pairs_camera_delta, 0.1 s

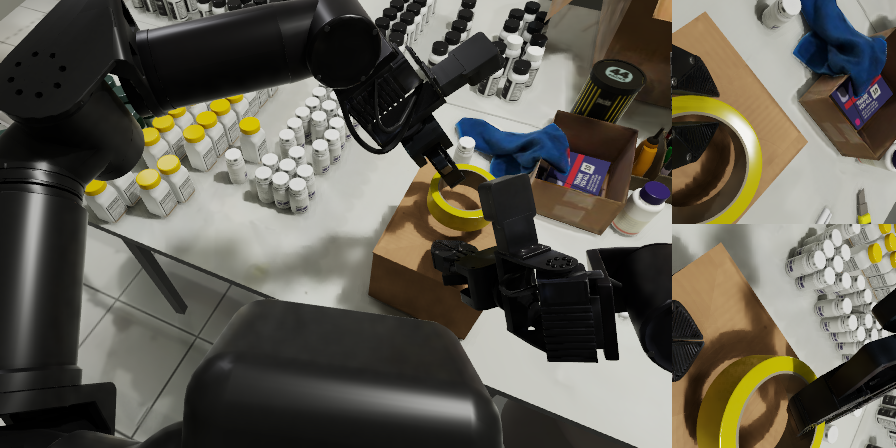R 158 40 651, -25 -16 96, 94 -28 20, 0. L 188 -81 695, 54 34 77, 31 77 -56, 20. Camera 726, 0 -58 -81

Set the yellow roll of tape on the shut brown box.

R: position x=-1 y=+4 z=+1 rotation rx=-0.8 ry=-0.1 rz=-0.2 | L: position x=-2 y=+11 z=+17 rotation rx=+0.1 ry=-0.4 rz=+0.0 grip=-19
